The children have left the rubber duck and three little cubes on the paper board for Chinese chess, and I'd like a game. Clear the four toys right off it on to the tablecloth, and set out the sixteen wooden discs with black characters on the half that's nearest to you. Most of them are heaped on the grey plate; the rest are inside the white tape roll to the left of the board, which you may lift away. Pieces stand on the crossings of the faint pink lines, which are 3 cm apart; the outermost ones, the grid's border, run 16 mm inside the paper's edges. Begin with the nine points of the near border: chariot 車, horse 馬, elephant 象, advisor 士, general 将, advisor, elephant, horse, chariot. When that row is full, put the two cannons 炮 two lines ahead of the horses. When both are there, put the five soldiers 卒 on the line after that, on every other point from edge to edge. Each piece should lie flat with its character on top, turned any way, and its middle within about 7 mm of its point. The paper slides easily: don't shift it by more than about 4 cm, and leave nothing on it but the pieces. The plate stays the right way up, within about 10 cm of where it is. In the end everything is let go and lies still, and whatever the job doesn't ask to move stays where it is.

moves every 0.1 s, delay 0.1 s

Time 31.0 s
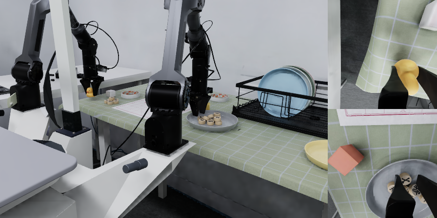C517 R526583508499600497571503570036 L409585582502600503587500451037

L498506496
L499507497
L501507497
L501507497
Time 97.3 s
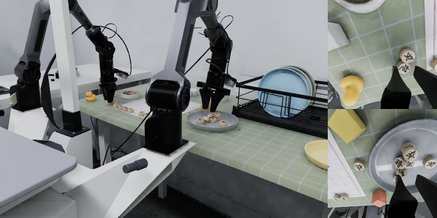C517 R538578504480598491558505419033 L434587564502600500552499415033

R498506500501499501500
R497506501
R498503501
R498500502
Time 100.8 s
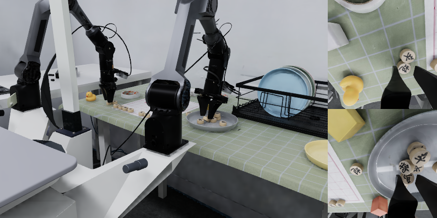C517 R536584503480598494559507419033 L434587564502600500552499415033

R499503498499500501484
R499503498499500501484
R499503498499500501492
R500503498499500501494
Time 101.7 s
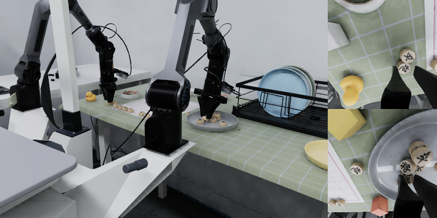C517 R536584503479598493559507420023 L434587564502600500552499415033

R503470503
R497477504505494498500
R490484504507487497500
R484489506509481496500
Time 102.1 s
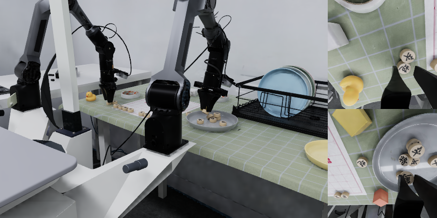C517 R535578504480598495561508421023 L434587564502600500552499415033

R481492507510479496500
R481493510511478496500
R480493510512479496500
R478493511512479496500
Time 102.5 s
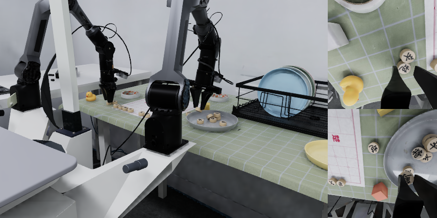C517 R529576505483598498576512436023 L434587564502600500552499415033

R476494511512479496500
R475494512512479496500
R473494512512479496500
R472494512512479496500
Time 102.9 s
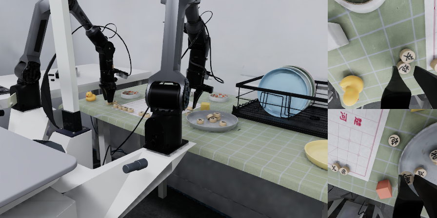C517 R519575507485599506590516460023 L434587564502600500552499415033

R471494512512479496500
R471495513512479496500
R471495513512479497500
R471496513512479497500
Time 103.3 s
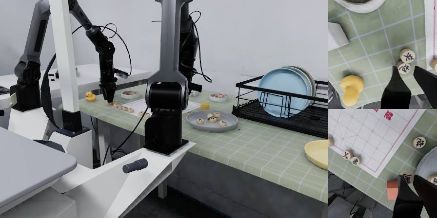C517 R509575509485598513597517484023 L434587564502600500552499415033

R471496512512479497500
R472496512512479496500
R473496512513479496500
R475498511512480497500
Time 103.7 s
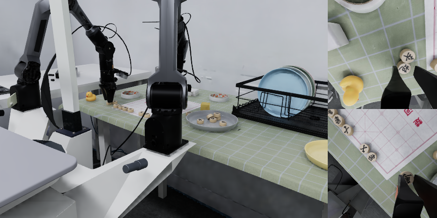C517 R500575511484597519599515507023 L434587564502600500552499415033

R476499511512480497500
R478501510512479497500
R479502509511479497500
R480504509511479496500
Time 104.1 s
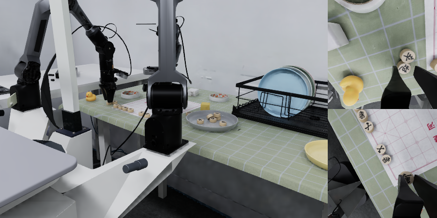C517 R490576513480594527594510534023 L434587564502600500552499415033

R482505508510481496500
R488505506508486497500
R496506502505493498500
R501507500502498499500
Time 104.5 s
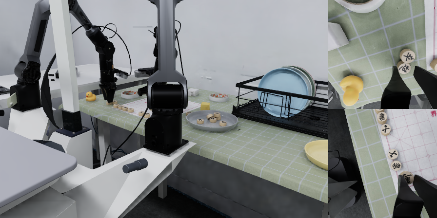C517 R484577514477592532585504553023 L434587564502600500552499415033

R504508499
R504507500
R503506499
R501507499
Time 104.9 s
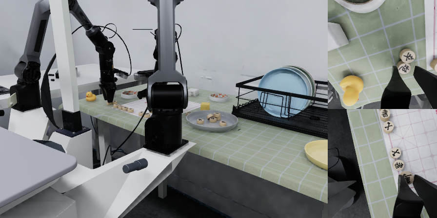C517 R484580513476592532584503554023 L434587564502600500552499415033

R500507498500500500500
R500506498
R500503499
hold
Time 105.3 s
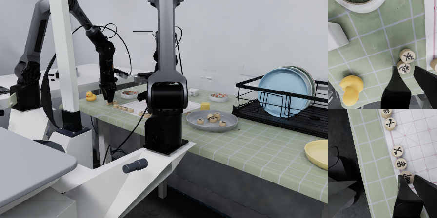C517 R484581512476592532584504554023 L434587564502600500552499415033

R502501501
R502501501
R502501501
hold
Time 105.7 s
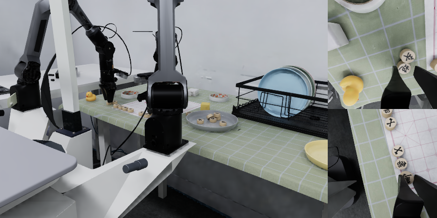C517 R484582512476592532584504554023 L434587564502600500552499415033

hold
hold
hold
R501503500
R501506500
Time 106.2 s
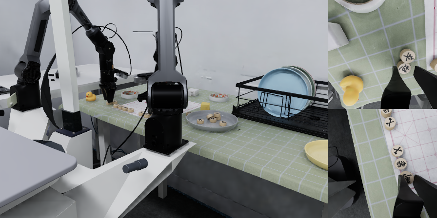C517 R484582512476592532584503554023 L434587564502600500552499415033

R501508500501500500500
R501508500
R501507500502500501500
R501504500
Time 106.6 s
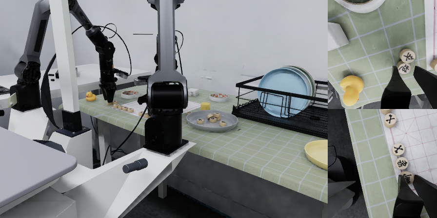C517 R484584512476591533584503554023 L434587564502600500552499415033

hold
hold
hold
hold
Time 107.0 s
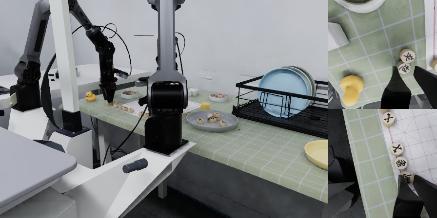C517 R485585512476591534584502554023 L434587564502600500552499415033

hold
R500500499499500500516
R500500500500500500516
R499500500500500500509
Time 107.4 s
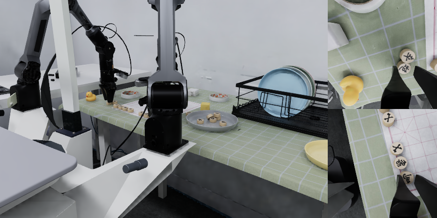C517 R485585512476591534584502554033 L434587564502600500552499415033

hold
hold
hold
R498488503501500501500
R497476505502499501500
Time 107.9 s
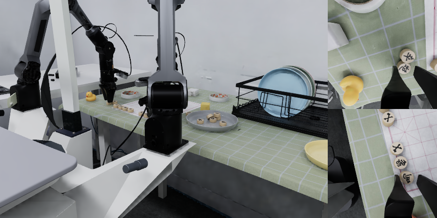C517 R485585512476591534584502554038 L434587564502600500552499415033

R509470504500493498500
R522468504498486494500
R535476500496482491495
R542484497494480490495
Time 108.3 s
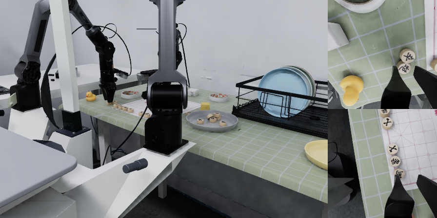C517 R489578512476592530579501561037 L434587564502600500552499415033

R532489498496485492500
R533490499497486493500
R536492499497485493500
R538492499497485493500
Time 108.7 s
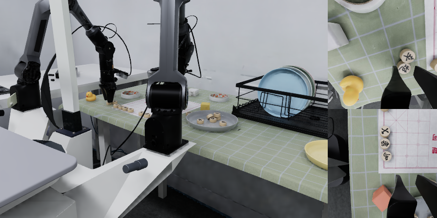C517 R500575511479595521568498574034 L434587564502600500552499415033

R540494498496485493500
R542495498495485492500
R542496498496485492500
R543497497496484492500
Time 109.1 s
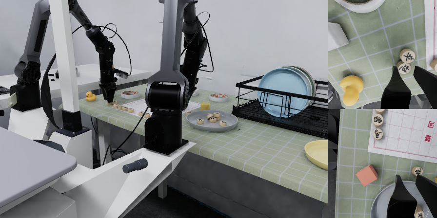C517 R513574511484598514555497583034 L434587564502600500552499415033

R545498497495483492500
R541498498496485493500
R541499497495484492500
R541499497495483492500
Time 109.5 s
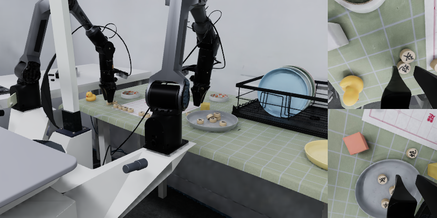C517 R527574510490599508540497592034 L434587564502600500552499415033

R533499498496485493500
R530500498496486494500
R527501498496487494500
R525502498496488494500
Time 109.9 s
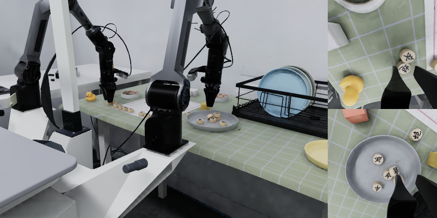C517 R536575509495600503526499596034 L434587564502600500552499415033

R521501498497490495500
R512504498498493497500
R506505498499496498500
R502506498
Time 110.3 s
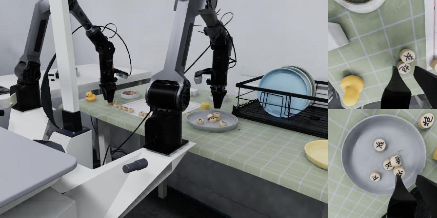C517 R543576508500600499515501599034 L434587564502600500552499415033

R502507499
R501506499
R501507499
R501508499
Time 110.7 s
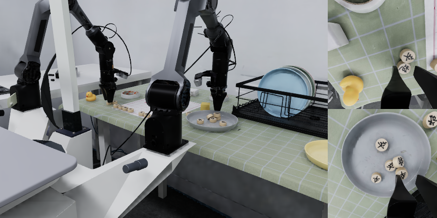C517 R543578508500600498515502599034 L434587564502600500552499415033

R501507499
R501505499
R501502500
hold
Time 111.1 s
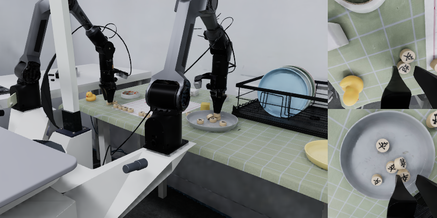C517 R542580507500600498515502599034 L434587564502600500552499415033

hold
hold
R501506500
R501511500
R500511500
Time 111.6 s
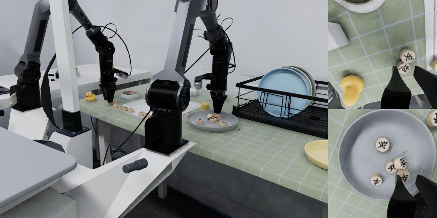C517 R543581507501600498514502599034 L434587564502600500552499415033

R500507500
R500503500
hold
R500501500500500500483
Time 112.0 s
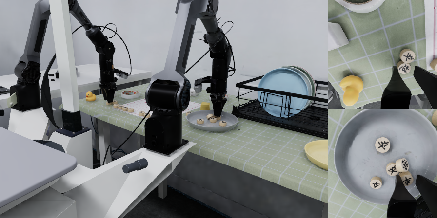C517 R543583507501600498514501599034 L434587564502600500552499415033

R500501500500500500483
R500500500500500500492
R500500500500500500493
R500500500500500500493
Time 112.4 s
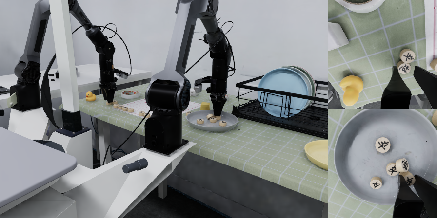C517 R543584507501600498514501599023 L434587564502600500552499415033

R500500500500500500494
R500489501500500500504
R501477503501500500490
R502474503
R502473503502500499504
R497477492
R491481480
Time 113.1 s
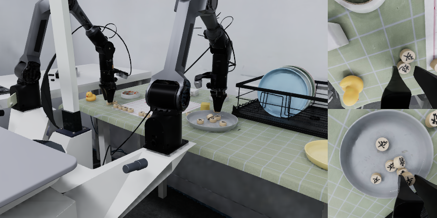C517 R543579507501600499514501599023 L434587564502600500552499415033

R486490469
R486498466
R490501475
R494506483502501499500
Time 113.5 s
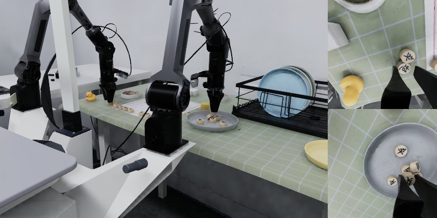C517 R538577497500600497513503599023 L434587564502600500552499415033

R496509489501501500500
R497511491
R497509493
R498507495
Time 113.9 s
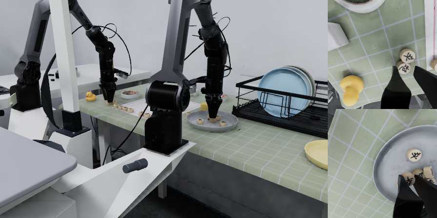C517 R536581492501600497513503599023 L434587564502600500552499415033

R499506498
R499506499
R499507499
R499506498
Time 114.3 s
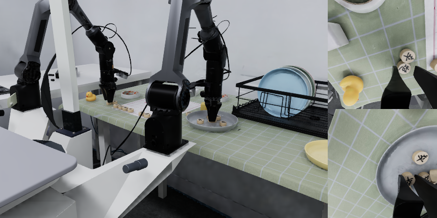C517 R535583490501600498513502599023 L434587564502600500552499415033

R499506499
R498507498
R498507498
R499504499
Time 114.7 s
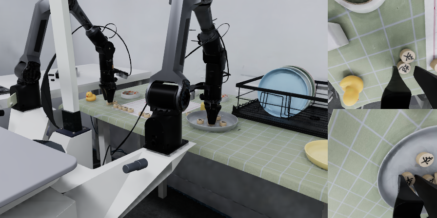C517 R535585489501600498513502599023 L434587564502600500552499415033

hold
hold
hold
R500500501500501501490
R500500501500501501516
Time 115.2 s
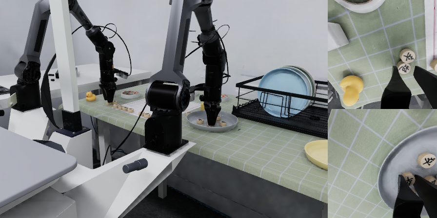C517 R535586489501600498513502599023 L434587564502600500552499415033

R500500501500500500516
R501499501501500500510
R501499501
hold
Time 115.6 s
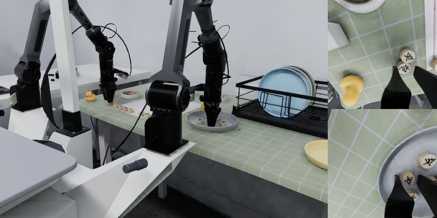C517 R535586489500600498514502599038 L434587564502600500552499415033

hold
R501487503
R502474504501500499500
R500472505500507497500
R498476505499514495500
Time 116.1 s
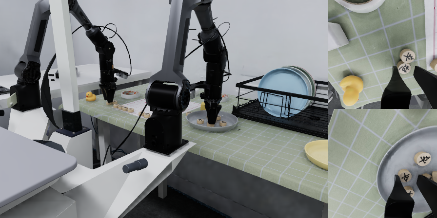C517 R535583490501600499514501599038 L434587564502600500552499415033

R498483504498520493500
R498485505498522492500
R500484506498522491500
R500483507499522491500
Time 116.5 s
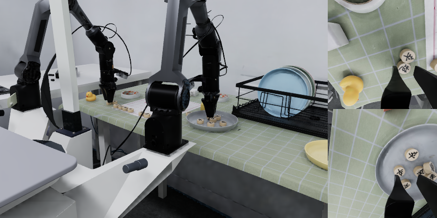C517 R535579492506600497532501595038 L434587564502600500552499415033

R500486508499522491500
R499488508499522491500
R499488510500522491500
R499489511500522491500
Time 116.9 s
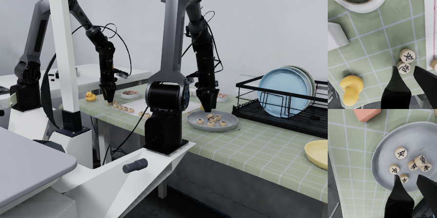C517 R534575495514599493554499584038 L434587564502600500552499415033

R499491512500522490500
R498492513500522490500
R498493513501523490500
R498493514502522490500
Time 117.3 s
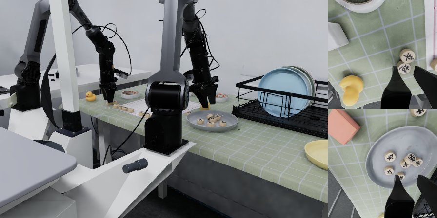C517 R534573501522597488575491566038 L434587564502600500552499415033

R499494514503522489500
R499495513503522489500
R499497513503522488500
R499497512503522488500
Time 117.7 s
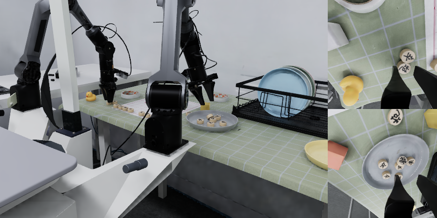C517 R533572506529594485587480545038 L434587564502600500552499415033

R499498511504521488500
R500498510505521488500
R500498510505520487500
R500499510506520487500
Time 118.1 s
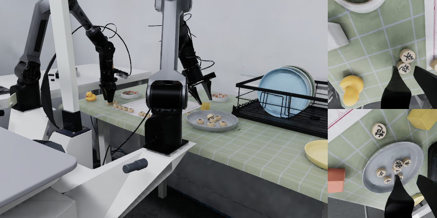C517 R533573510537591482592468523038 L434587564502600500552499415033

R501502504502514491500
R502505500499508495500
R502506498497503498500
R502503498497501499500
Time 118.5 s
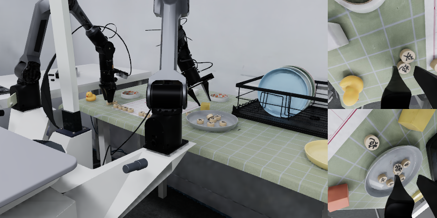C517 R532575512541589478591460509038 L434587564502600500552499415033

R502502498
R501503498
R501505497
R500506497
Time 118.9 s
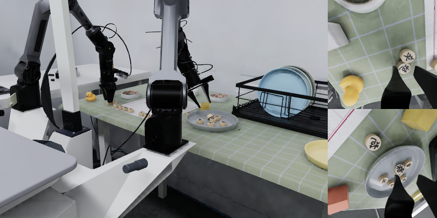C517 R532576512541588476591461510038 L434587564502600500552499415033

R501505497
R501503498
R501501499
hold
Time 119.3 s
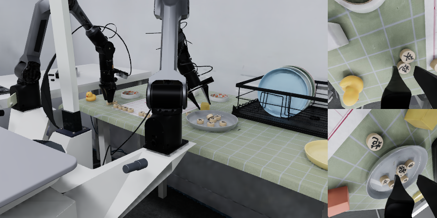C517 R532577511540588476591461510038 L434587564502600500552499415033

hold
hold
hold
hold
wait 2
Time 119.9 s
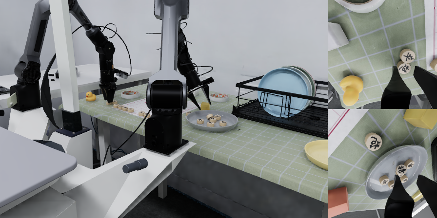C517 R533578511541588476591460509038 L434587564502600500552499415033

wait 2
R503503500505495503500
R507506501509491505500
R507504502510491505500
R507501505507494503500
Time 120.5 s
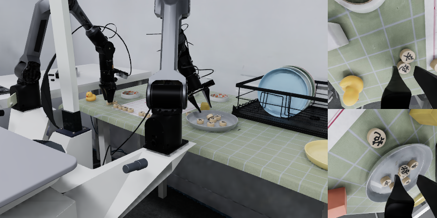C517 R533580510539590481592462512038 L434587564502600500552499415033

R506500503504497501500
R505501501501499501500
R505502500
R504502500
